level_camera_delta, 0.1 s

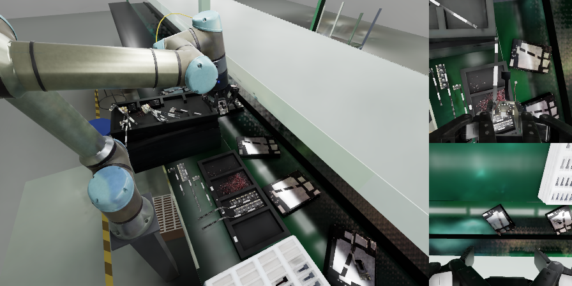R 404 284 -345, 44 88 19, -40 0 92, 88. L 32 448 614, 18 98 8, 96 -20 19, 33. Camera 830, 0 72 70, 100 0 0

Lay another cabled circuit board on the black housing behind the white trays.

L544542449511531495468
